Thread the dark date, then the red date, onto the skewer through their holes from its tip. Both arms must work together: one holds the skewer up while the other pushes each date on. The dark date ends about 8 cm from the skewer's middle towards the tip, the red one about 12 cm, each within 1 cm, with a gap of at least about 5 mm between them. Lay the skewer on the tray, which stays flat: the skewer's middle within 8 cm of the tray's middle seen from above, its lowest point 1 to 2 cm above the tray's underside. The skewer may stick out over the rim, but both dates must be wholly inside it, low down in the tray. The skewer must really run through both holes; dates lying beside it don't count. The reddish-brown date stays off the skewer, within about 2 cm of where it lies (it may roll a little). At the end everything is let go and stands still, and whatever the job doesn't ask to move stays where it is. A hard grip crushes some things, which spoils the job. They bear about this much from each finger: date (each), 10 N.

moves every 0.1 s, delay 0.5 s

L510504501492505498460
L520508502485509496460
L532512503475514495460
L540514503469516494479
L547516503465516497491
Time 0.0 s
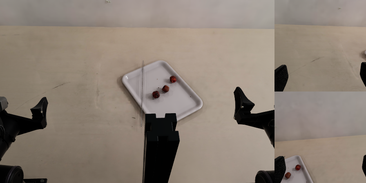C551 R574614345493509599599512506100 L430625347513529595599490489100

L551518503463515500500
L556521504463511505500
L559524505465508509500
L561525506470503512500
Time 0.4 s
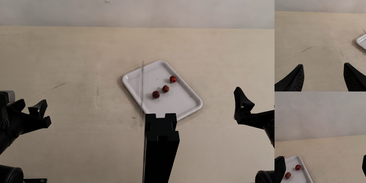C551 R574614345493509599599512506100 L440630347528554579596483477047

L563526506474500514500
L564526506480496514500
L564526506485493514500
L564526506491490512500
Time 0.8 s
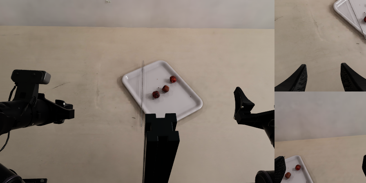C551 R574614345493509599599512506100 L459637347533582546593479471046

L563526507495488511500
L555526508498487509500
L548525508501487507500
L528525508501491505500
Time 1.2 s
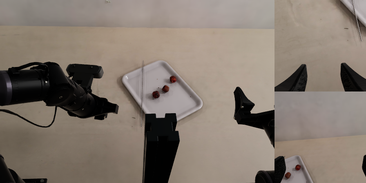C551 R574614345493509599599512506100 L478645348519594527596487476046

L513524509501495504500
L502516506500498503500
L500508505
L501503504
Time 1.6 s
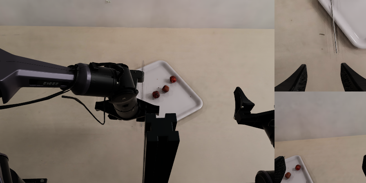C551 R574614345493509599599512506100 L500655350507596526599496490046

L501501503
L501501503
L501501503
L501501503
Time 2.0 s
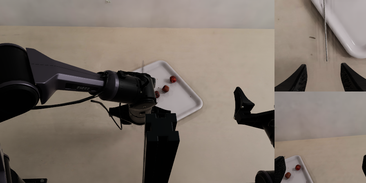C551 R574614345493509599599512506100 L501659350502597526600500492046

hold
hold
hold
hold
L501502502500500500472
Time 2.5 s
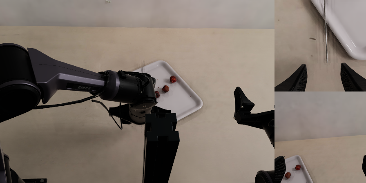C551 R574614345493509599599512506100 L501660351502597526600500492046

L501505503500500500472
L501505504500500500484
L500506504
L501506505
L501505505
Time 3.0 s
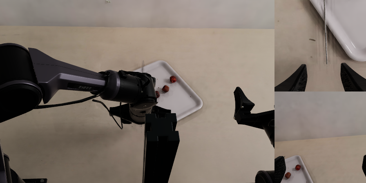C551 R574614345493509599599512506100 L502660351502596526600499493034

L501505505
L501506505
L500505504
L500506503
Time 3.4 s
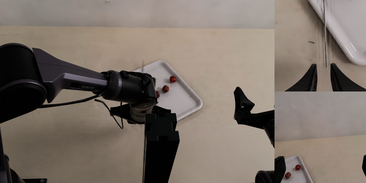C551 R574614345493509599599512506100 L502662353502596526600499493018

L500507503
L500506502
L500507501
L500508500
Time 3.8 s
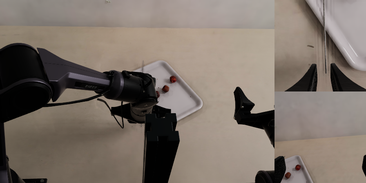C551 R574614345493509599599512506100 L502664354502596526600499494018

L499508500
L498508499
L498508499
L497508498
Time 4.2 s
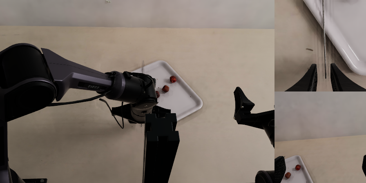C551 R574614345493509599599512506100 L502666355503596526600499493018

L496508497
L496507497
L496507497
L496507497
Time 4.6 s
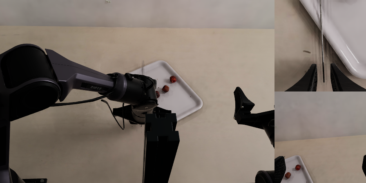C551 R574614345493509599599512506100 L503667356504596527600498493018

L496507497
L496507497
L495507497
L495507497
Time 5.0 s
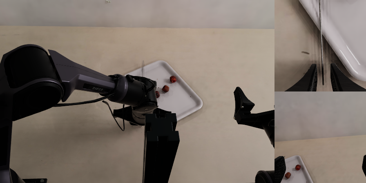C551 R574614345493509599599512506100 L503669356504596527600498493018

L496507497
L496507497
L496508497
L496507497
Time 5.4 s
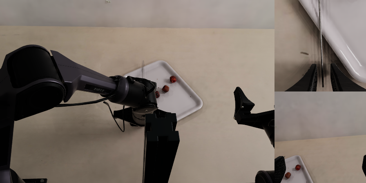C551 R574614345493509599599512506100 L503670356504596527600498493018

L495507497
L495508497
L495509497
L500500500500500500500
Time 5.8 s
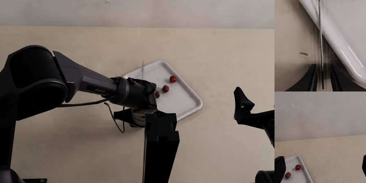C551 R574614345493509599599512506100 L503672356504596527600498493018

hold
hold
hold
R495504503494497495460 L498500500500500501483
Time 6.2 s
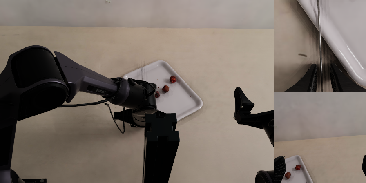C551 R574614345493509599599512506100 L504672356504596528600498493018

R491507506488494490460 L497500500500499502483
R486511509481490484460 L497500499500499502495
R483511511479488479470 L498500499
R481513512478485476483 L498500499
R481514512478484475495 L497500499
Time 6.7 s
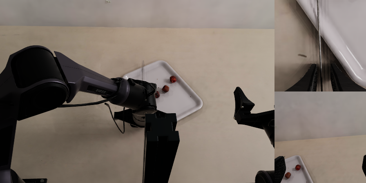C551 R574615345493511599599512506085 L504672356504596528600498493006

R480514512479482475500 L493490496
R481515513480481476500 L489479493
R480515513481479476500 L485469489500502501500
R478516513481478478500 L482464484499504500500
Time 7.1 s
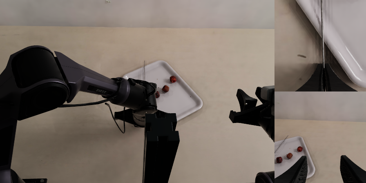C551 R569619348485536592599498517037 L504672356505596528600497493001

R477516513482477479500 L480472480499512500500
R477516514483476479500 L478481478499518501500
R476516514484475479500 L477491477499524500500
R475517514484474480500 L480495478499528499500
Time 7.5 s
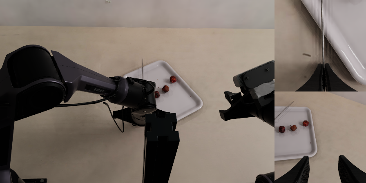C551 R563624353481563576589479540037 L502667356503596529600499494001

R476518514485472480500 L482496479500530498500
R477519514486471480500 L482496480500530498500
R476518515487470481500 L482496480500529497500
R476519515487470482500 L481496480500529497500
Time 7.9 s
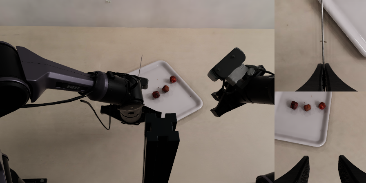C551 R555630358480581555570473566037 L493660351505596527598501478001

R476519516488469483500 L481497480500529497500
R476520516488468484500 L482497480500530497500
R475520516488467486500 L482497480500530497500
R475521516488466487500 L482496480500529497500
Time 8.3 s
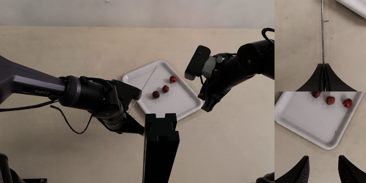C551 R546637363484593533541476588037 L486660345513597522585501447001

R470525519489468488500 L484496482501527497500
R465529522489470489500 L485497484501524497500
R465529523493479493500 L488497487501519498500
R467528521496488496500 L491498489500515498500
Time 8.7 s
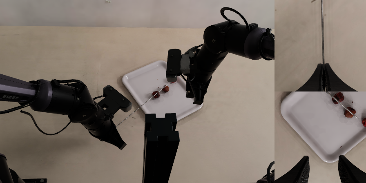C551 R537643369492599514505486599037 L479660339520597515564499423001

R475522517498494498500 L494499492500508499500
R481517513499497498500 L497499495500504499500
R491509507 L499499496
R497504503 L499499497
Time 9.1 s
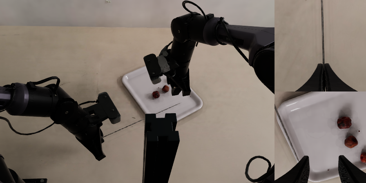C551 R525653378499600501472498596037 L473659334525596508539498408001

R500501500 L499499497
L499499497
L499499498
hold
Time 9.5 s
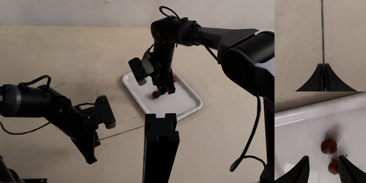C551 R517659383499600500468500595037 L472659333526596507533498406001

hold
hold
hold
hold
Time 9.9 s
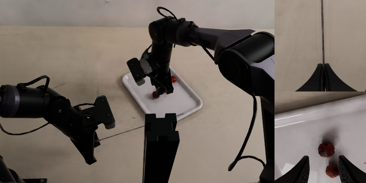C551 R517660383500600500467500594037 L472659332526596507533498406001

hold
R500502501
R499505502
R499506502
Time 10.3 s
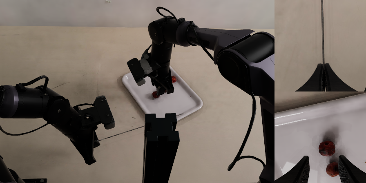C551 R517660383501600499467501594037 L472659332526596507533497406001

R499507502
R498508503
R498507503
R498508503
R497509503
R498508503
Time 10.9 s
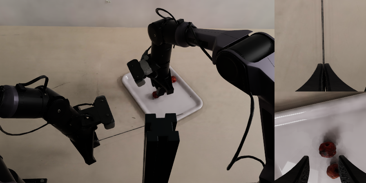C551 R517661383501600498467502594037 L472659332526596507533497406001

R498509503
R498509503
R498508502
R499509502
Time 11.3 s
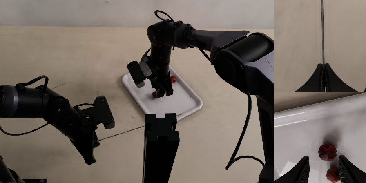C551 R517663383501600498467502594037 L472659332526596507533497406001

R499509501
R500509500
R500509500
R500510500
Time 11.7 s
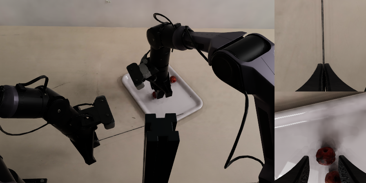C551 R517666383502600498467502594037 L472659332526596507533497406001

R500509500
R500509499
R500508499
R500507499
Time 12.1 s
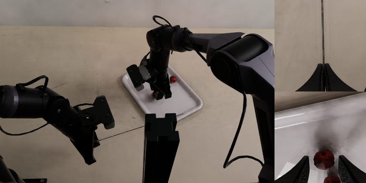C551 R517668384501600499467502594037 L472659332526596507533497406001

R500507500
R500507500
R500507499
R500507499
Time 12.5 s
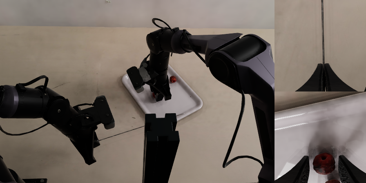C551 R517670384501600499467502594037 L472659332526596507533497406001

R500500500
hold
hold
hold
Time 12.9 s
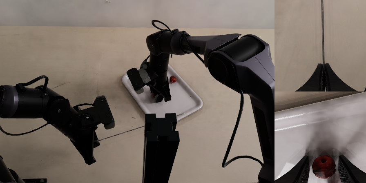C551 R517672384501600499467502594037 L472659332526596507533497406001

R499501501500500500495
R499501500500500500495
R499500500500500500495
R500500500500500500495
R500500500500500500495
R500500500500500500495
R500500500500500500495
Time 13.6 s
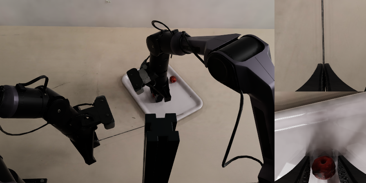C551 R517672384501600499467501594032 L472659332526596507533497406001

R500500500500500500495
R500500500500500500495
hold
hold
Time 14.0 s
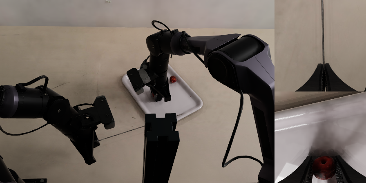C551 R517672384501600499467501594026 L472659332526596507533497406001

hold
hold
hold
hold
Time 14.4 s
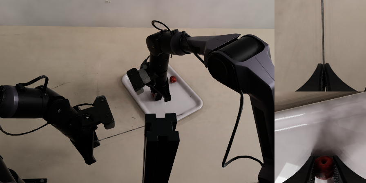C551 R517672384501600499467501594021 L472659332526596507533497406001

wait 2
R500491500501500501495
R499482500502500501495
R500471499503500502495
R501462497504500503509
R523468490505499503500
R545478483505498503500
R560488479507498503500
R565491483509498503500
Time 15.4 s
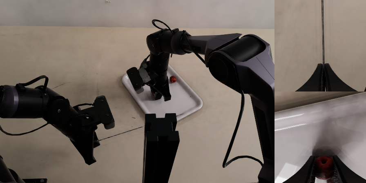C551 R516668385500600501467499594020 L472659332526596507533497406001

R556493484510499503500
R546494485510500503500
R528496488507500503500
R515498491504500502500
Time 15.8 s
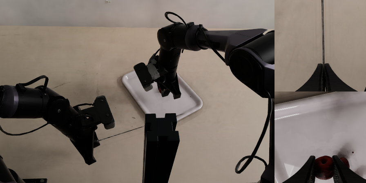C551 R527660378498600505466494594020 L472659332526596507533497406001

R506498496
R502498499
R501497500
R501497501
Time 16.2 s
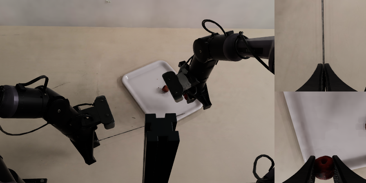C551 R543659372495599514466485593020 L472659332526596507533497406001

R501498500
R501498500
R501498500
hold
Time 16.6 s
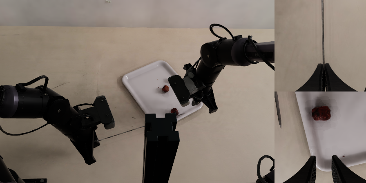C551 R544659370495599515465484592019 L472659332526596507533497406001

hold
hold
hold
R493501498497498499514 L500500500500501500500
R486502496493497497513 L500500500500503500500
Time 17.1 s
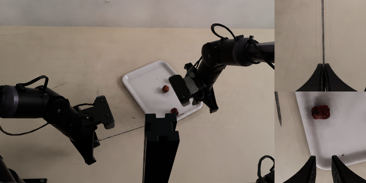C551 R544658371494599516465483592019 L472659332526596507533497406001

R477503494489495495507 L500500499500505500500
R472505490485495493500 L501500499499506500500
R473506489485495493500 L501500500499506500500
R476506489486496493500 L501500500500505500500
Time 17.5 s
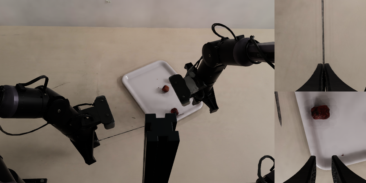C551 R544658371494599516465483592026 L472659332526596507533497405001

R481505490488497494500 L502500501500504500500
R485504491491498494500 L502500501
R492503493494499496500 L501500501
R496502495496500497500 L501500502
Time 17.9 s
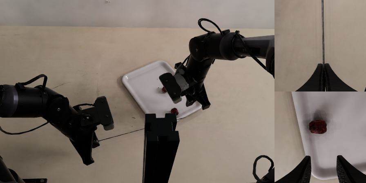C551 R536659370498600504459495591032 L472659332527596505527497404001

R499502497497500498500 L502500502
R499502498 L502500502
R499502498
R500502497
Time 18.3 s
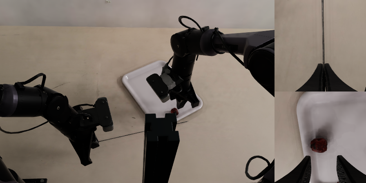C551 R530660368502600495456506590032 L472659332527596504523497403001

R500501498
hold
hold
hold
